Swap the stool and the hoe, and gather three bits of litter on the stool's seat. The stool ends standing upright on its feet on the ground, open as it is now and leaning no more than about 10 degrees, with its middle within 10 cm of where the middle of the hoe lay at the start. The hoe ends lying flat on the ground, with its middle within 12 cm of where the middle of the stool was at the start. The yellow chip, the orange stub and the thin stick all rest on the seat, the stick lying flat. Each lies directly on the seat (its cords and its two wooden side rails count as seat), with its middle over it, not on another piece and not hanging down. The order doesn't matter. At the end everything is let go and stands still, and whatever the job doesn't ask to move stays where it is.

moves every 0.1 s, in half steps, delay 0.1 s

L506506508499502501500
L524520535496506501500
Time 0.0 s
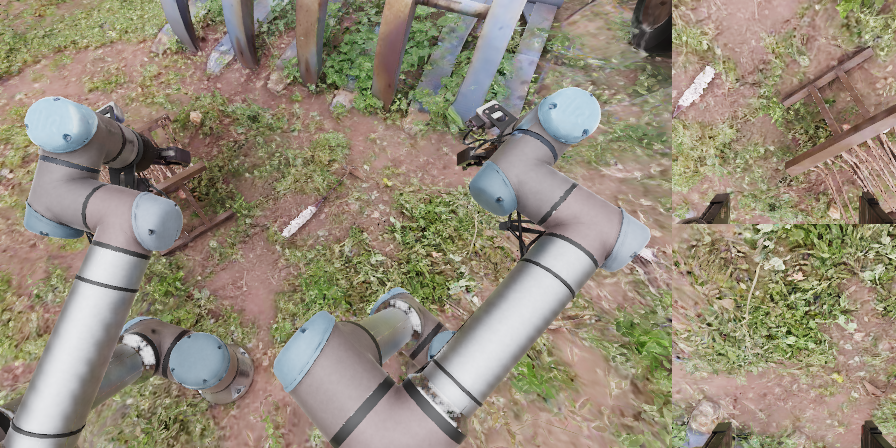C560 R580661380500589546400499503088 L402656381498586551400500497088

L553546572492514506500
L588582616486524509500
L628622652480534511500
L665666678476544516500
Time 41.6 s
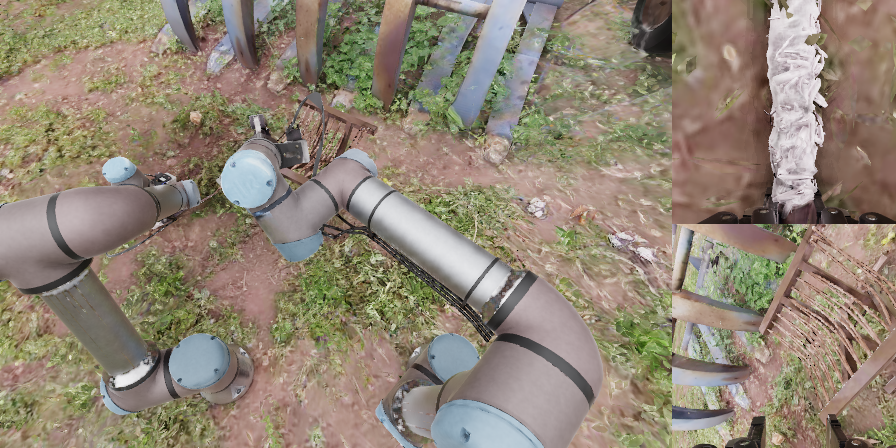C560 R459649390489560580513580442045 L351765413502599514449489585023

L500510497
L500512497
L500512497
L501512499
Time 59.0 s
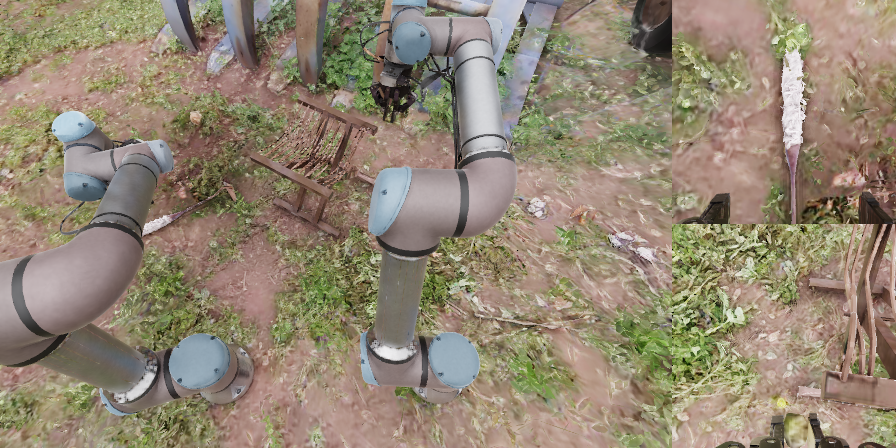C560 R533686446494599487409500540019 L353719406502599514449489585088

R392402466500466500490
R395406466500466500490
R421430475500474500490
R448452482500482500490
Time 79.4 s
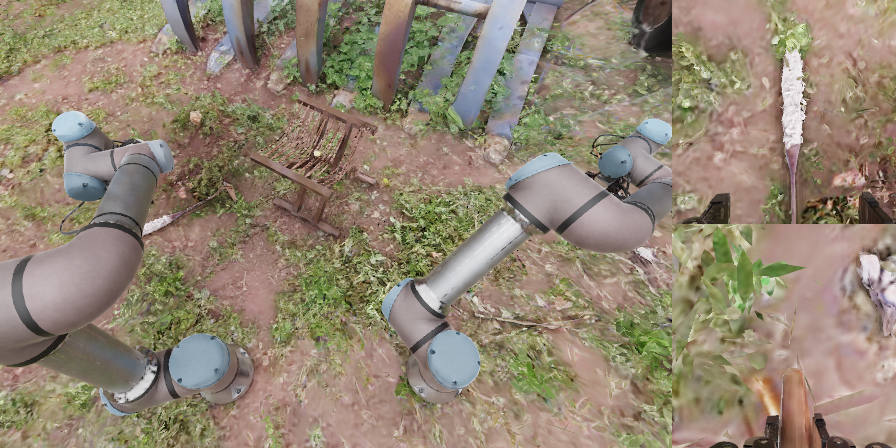C560 R705754417500600495445504583025 L353719406502599514449489585088

R458362506504460501490
R453360507506458500490
R453356507504456501490
R446342509507450501490
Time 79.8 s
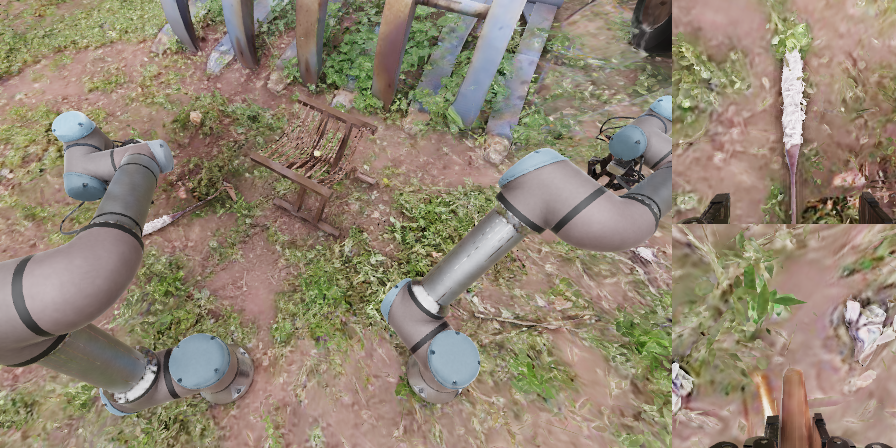C560 R700735417501600497430502572025 L353719406502599514449489585088

R448342507506450503490
R449350509504452501490
R462390507504464501490
R473428504503476500490
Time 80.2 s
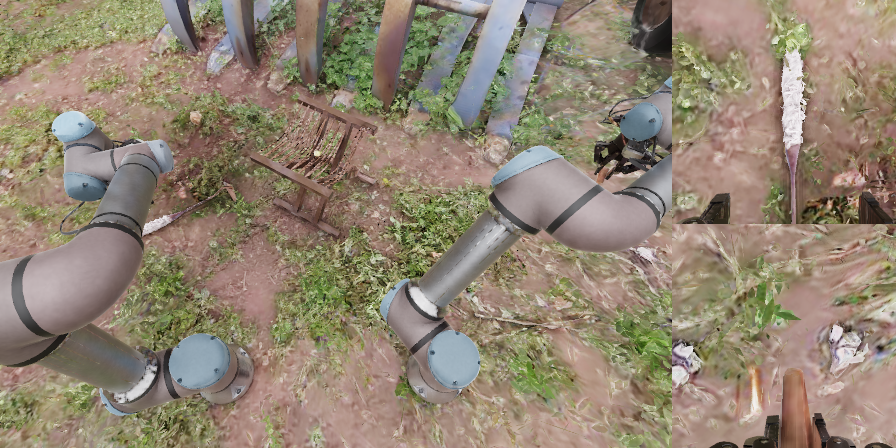C560 R695717418500600500418500557025 L353719406502599514449489585088

R484460504503486500490
R492480503500494500490
R494490503
R496496501
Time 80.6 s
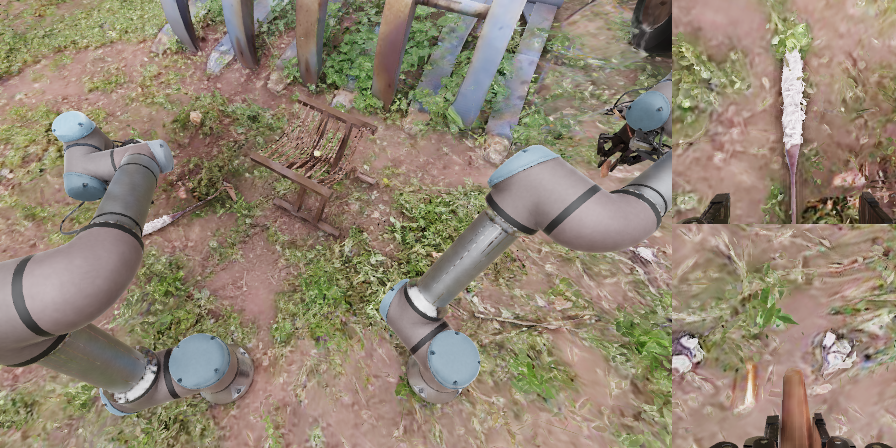C560 R693710418500600500414500550025 L353719406502599514449489585088

R497498503
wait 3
R497502503
R497502503
R499504501
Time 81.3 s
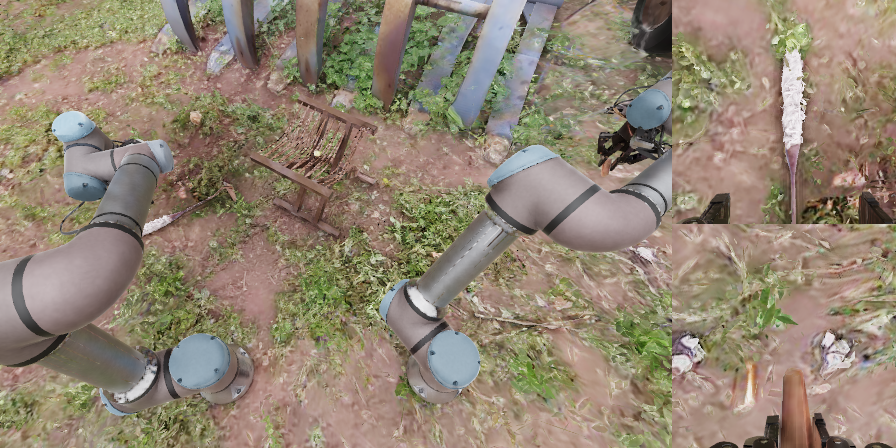C560 R692709419500600500413500550025 L353719406502599514449489585088

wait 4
R492500509500498500490
R463496534501490499490
R420486572501480499490
R363476618500466497490
